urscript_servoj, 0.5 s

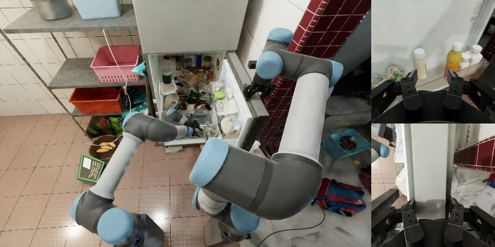R joints -212 -96 87 -80 -91 -32, 443 -371 428, -3 -1 -100, 1 -100 1, 50. L joints -207 -15 65 -145 -150 82, 649 -175 -114, -36 -78 -51, -92 39 4, 53. Camera -104 -13 973, 62 -4 -79, -7 -100 0
servoj([-3.6926, -1.6679, 1.5172, -1.4015, -1.5927, -0.5633]) # right
rq_move(104) # right
servoj([-3.6186, -0.2585, 1.1390, -2.5366, -2.6102, 1.4226]) # left
rq_move(95) # left

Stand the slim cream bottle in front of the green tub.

servoj([-3.6994, -1.6666, 1.5156, -1.3994, -1.5940, -0.5691]) # right
rq_move(223) # right
servoj([-3.6247, -0.2314, 1.1023, -2.5151, -2.6125, 1.4361]) # left
